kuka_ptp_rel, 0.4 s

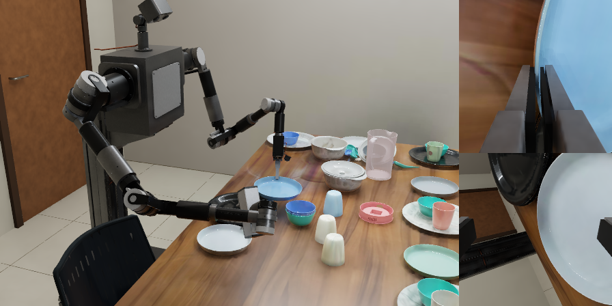R joints 146 -70 -119 -43 88 119 -18, 468 -240 127, -50 68 -54, 32 -43 -84, 70. L joints -105 -87 117 -113 -28 106 -54, 474 213 98, 9 -39 -92, 21 -89 40, 2. Camera 946 -1679 907, -32 88 -34, 94 34 0

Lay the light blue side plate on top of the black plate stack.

R: GRIP(70.2)
L: PTP_REL {A1 2.05, A2 -3.74, A3 10.97, A4 -1.39, A5 -0.65, A6 1.46, A7 6.18}
L: GRIP(0.0)
